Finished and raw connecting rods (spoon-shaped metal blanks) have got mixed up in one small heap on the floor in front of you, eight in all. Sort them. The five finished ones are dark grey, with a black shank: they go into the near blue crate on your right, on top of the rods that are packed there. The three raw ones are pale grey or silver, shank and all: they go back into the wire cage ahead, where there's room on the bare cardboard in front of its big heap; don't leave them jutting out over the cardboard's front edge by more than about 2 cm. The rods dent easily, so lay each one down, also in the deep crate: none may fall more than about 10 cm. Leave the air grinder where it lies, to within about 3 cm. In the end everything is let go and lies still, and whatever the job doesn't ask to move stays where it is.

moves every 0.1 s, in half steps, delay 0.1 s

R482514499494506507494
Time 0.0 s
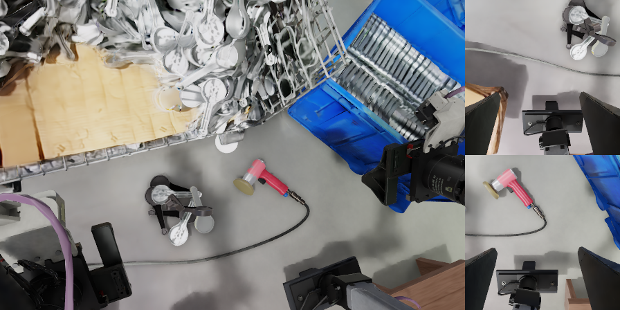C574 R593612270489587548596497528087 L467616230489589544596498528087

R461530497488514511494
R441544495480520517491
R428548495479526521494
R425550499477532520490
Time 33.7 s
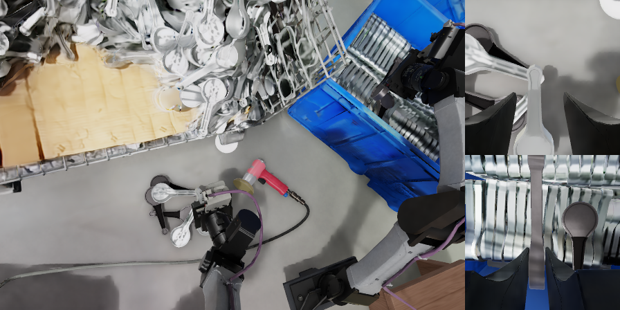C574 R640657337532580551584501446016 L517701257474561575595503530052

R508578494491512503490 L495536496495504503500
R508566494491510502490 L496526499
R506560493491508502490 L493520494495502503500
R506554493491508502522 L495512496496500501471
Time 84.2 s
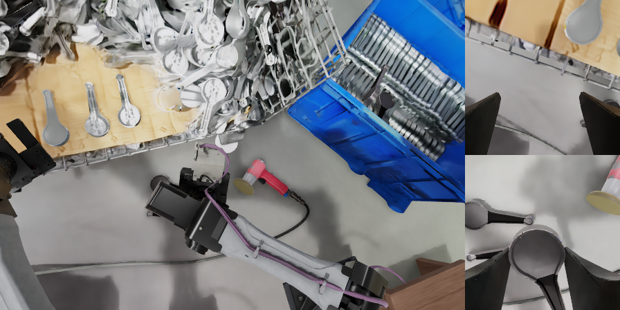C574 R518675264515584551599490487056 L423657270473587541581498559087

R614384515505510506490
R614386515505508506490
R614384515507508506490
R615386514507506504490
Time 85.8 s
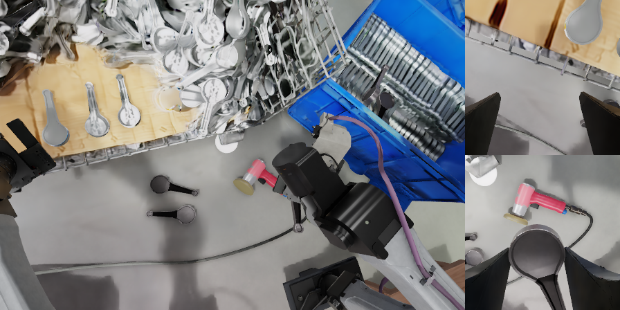C574 R563641270522584550596491472056 L423657270473587541581498559087

R500490500
hold
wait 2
R526484504501504498490
R551468505501508498490
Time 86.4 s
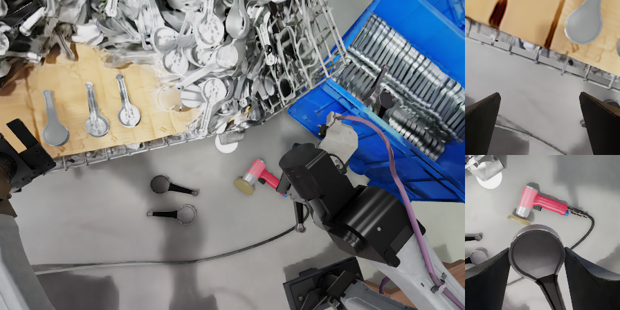C574 R563639270521583551596493472056 L423657270473587541581498559087

R572458509502512501490
R577456508506512502490
R575462506504508501490
R575474506502506501490
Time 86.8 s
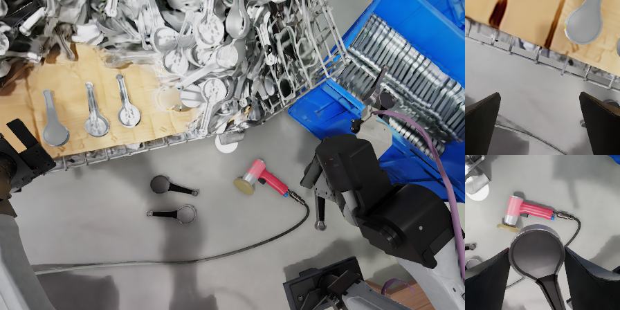C574 R575633271526582551593493464056 L423657270473587541581498559087

R577482506500506500490
R577486506501506498490
R577490508501504498490
R576494510501502498490
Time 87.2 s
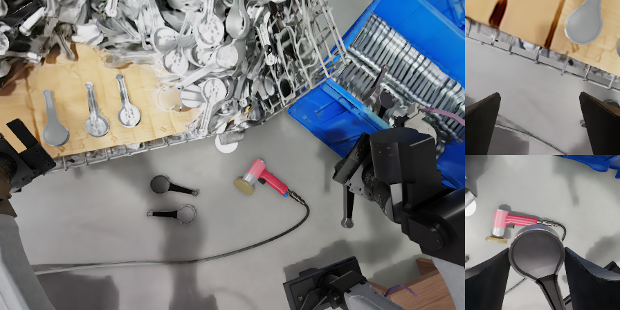C574 R590628273530581550590494456056 L423657270473587541581498559087

R576498510498502499490
R574504510498500499490
R573506514498500499490
R573508514498500499490
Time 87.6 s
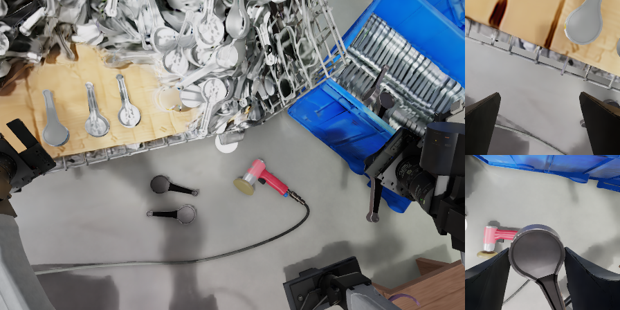C574 R603625275534580550587495450056 L423657270473587541581498559087

R573512514496500499490
R572512517498500499490
R571512519498498499490
R572514524498498499490
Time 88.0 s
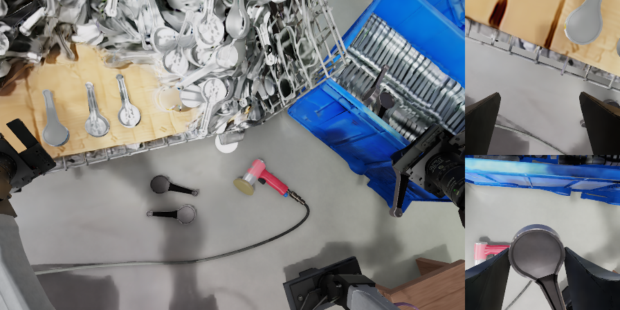C574 R620623277538578550583495444056 L423657270473587541581498559087

R572516530498498499490
R571516534500500500490
R571510540502500501490
R573506543504500501490
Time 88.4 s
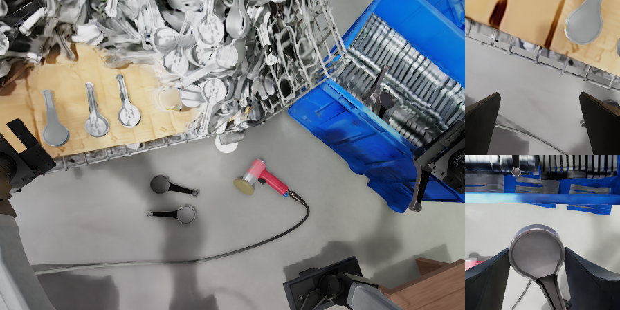C574 R634624280542577549580494440056 L423657270473587541581498559087

R572506545504500501490
R571506548504500501490
R570506552506500502490
R571506557506500502490
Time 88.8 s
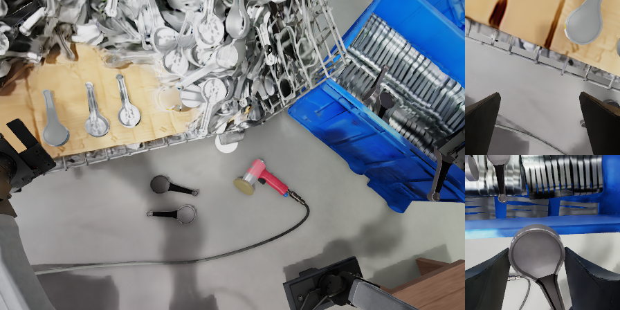C574 R646623284545575548577495436056 L423657270473587541581498559087

R568506558504500501490
R567504562504500501490
R567504564506500502490
R568508564506502502490
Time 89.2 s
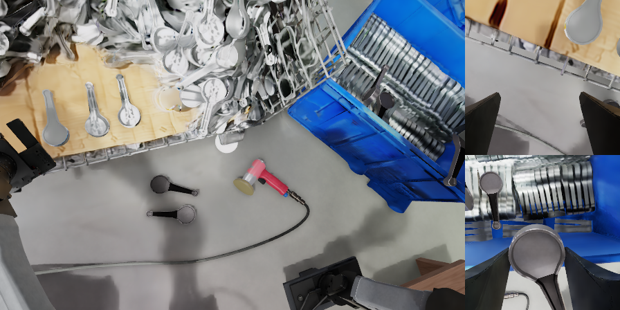C574 R659622293548573549574496433056 L423657270473587541581498559087

R568514566505504504490
R568518566503504505490
R565534561502506507490
R562550556502508509490
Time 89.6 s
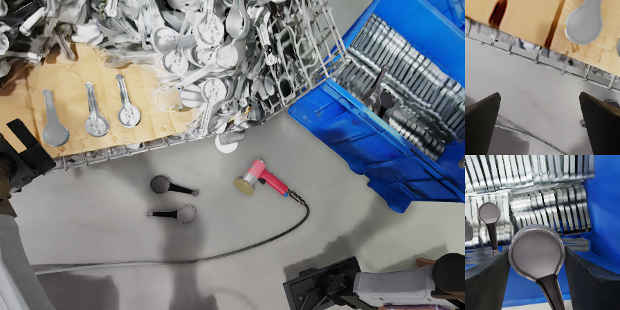C574 R672621302551571549571497430056 L423657270473587541581498559087

R559558553501510511490
R546576543500510513490
R535592529500512515490
R529598523499514516490
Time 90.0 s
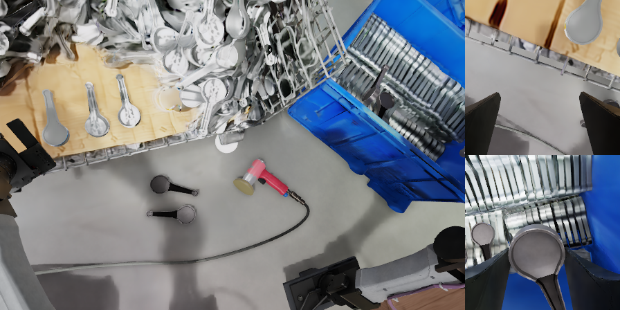C574 R681627309552572546568498426056 L423657270473587541581498559087

R521616513495512517490
R516634509493512517490
R511640503492510519490
R508638502493510517490
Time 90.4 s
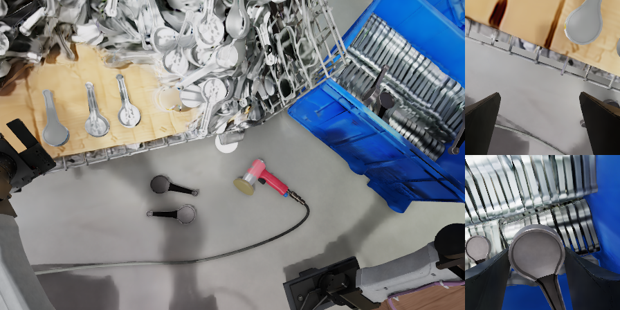C574 R685639311552573544564501423056 L423657270473587541581498559087

R506634500493510515490
R502634499492508514490
R502638499492506512490
R503638497492506512490
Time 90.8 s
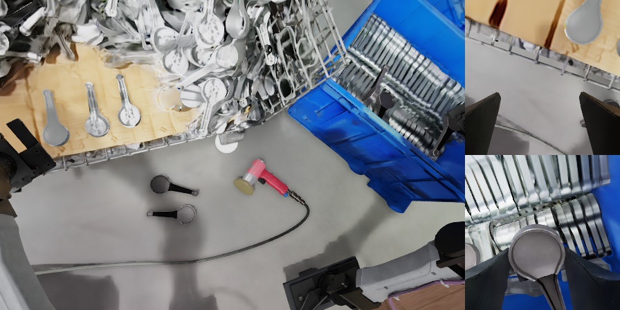C574 R687653312552575542561502421056 L423657270473587541581498559087

R502638492492506512490
R502638494492506512490
R500638494493506510490
R496616493493504510490
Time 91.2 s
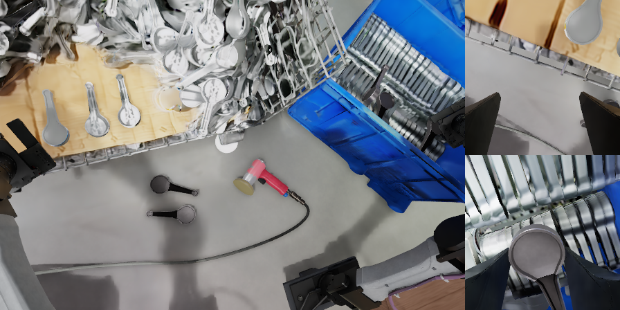C574 R689668313551575541560503420056 L423657270473587541581498559087

R491598487493504510490
R493580488493504508490
R495564490495504509490
R493558489495504509490
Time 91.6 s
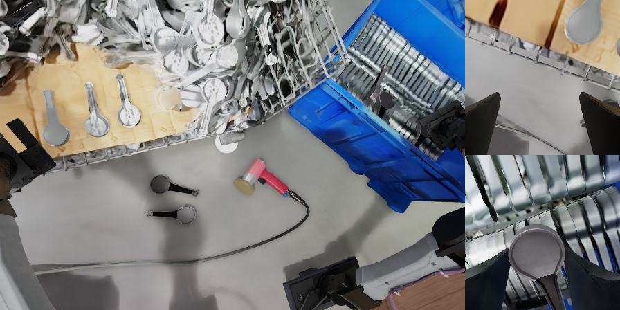C574 R689676313551576540560503420056 L423657270473587541581498559087

R493554489495504509522
R493552489496504507522
R493542489496502507519
R491536487493502508500
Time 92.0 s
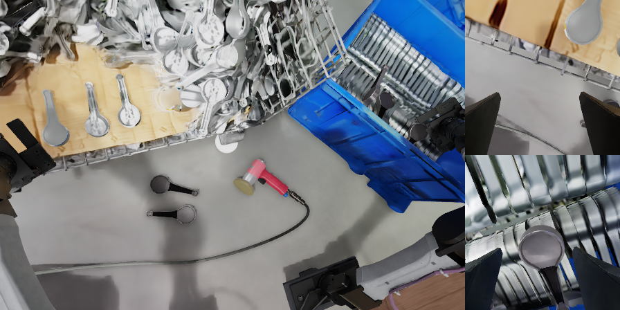C574 R689677313551576540559503420076 L423657270473587541581498559087

R489502486491500508500
R491468487491500508500
R493412494493494502500
R494370498495488496500
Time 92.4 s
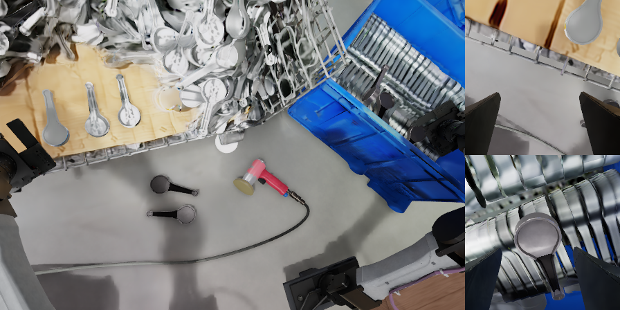C574 R687676310547581534559500419077 L423657270473587541581498559087

R487362494492480491500
R482358490491474489500
R487394496497478489500
R496430505503486489500
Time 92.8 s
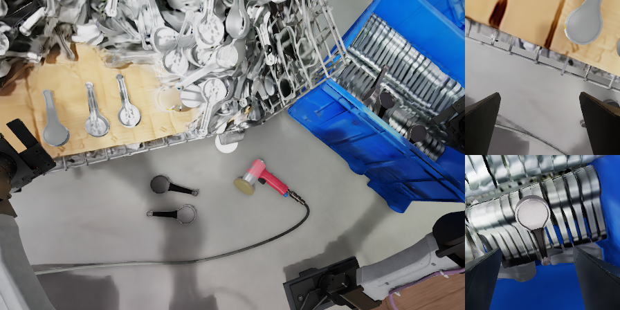C574 R685660306544585530564494424077 L423657270473587541581498559087

R494464507504490495500
R492480506501492496500
R494480507503494497500
R494480507503496497500
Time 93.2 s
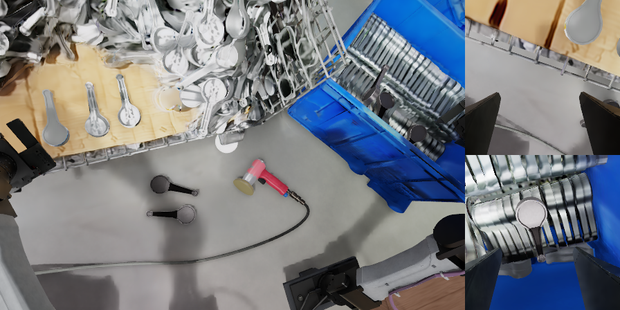C574 R685656306545584532567492426077 L423657270473587541581498559087

R494480507
R494480507
R494482507
R494488505
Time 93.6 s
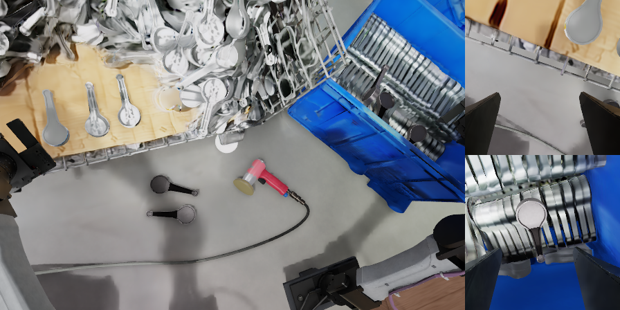C574 R685654307546583532567492426077 L423657270473587541581498559087

R495494503
hold
R498504499
hold
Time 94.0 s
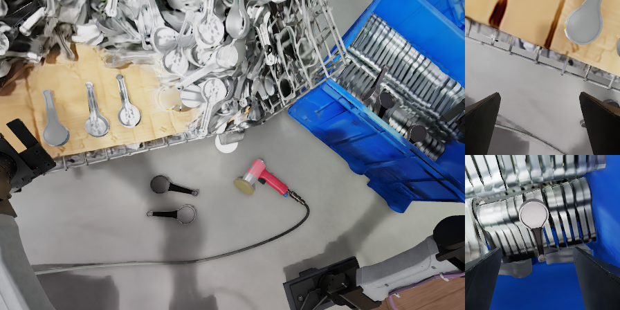C574 R685653307546582534568492427077 L423657270473587541581498559087

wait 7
R496492499499498502495
R492480498499496502495
R471454500497488503492
R451432504495480503495
R434434512496472501489
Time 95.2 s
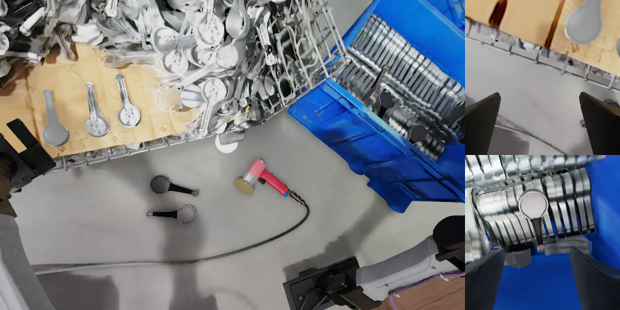C574 R681649305543585531570491429069 L423657270473587541581498559087

R428446518498470501492
R424462511494468505495
R427462507495468503492
R425460507498468501492
